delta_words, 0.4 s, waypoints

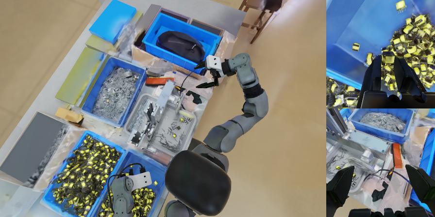R 146 590 302, -81 59 -3, -2 3 100, 82. L -128 739 -134, 9 99 -11, 26 -13 -96, 18. Camera 853, 0 96 27, 100 0 0

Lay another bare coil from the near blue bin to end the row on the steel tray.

R right 0 L right 89 up 9 away 98 tipaway 11 cw 13 tipright 2 close 7
